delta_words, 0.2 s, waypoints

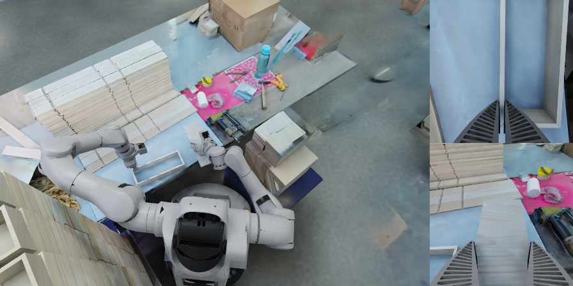R -52 1215 683, -28 71 64, 92 1 40, 94. L -401 1312 560, 0 100 0, 44 0 -90, 7. Camera 1358, 2 88 48, 100 -3 0

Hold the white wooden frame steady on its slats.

R left 58 down 4 near 18 tipaway 1 ccw 3 close 5 L right 0 tipaway 0 close 5
